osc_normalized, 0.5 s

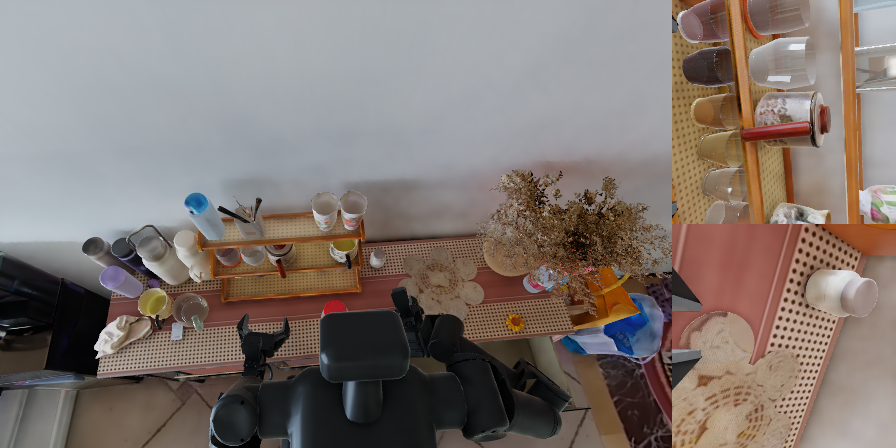R 298 -206 294, 67 -12 -73, 17 -93 32, 29. L 250 237 409, 95 -12 -29, -13 -99 -2, 107. Camera 6 55 1490, 44 -3 -90, -4 -100 1

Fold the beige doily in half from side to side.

[0.049, 0.076, -0.009, -0.021, -0.011, 0.020, 0.43, 0.000, 0.000, 0.000, 0.000, 0.000, 0.000, -1.00]
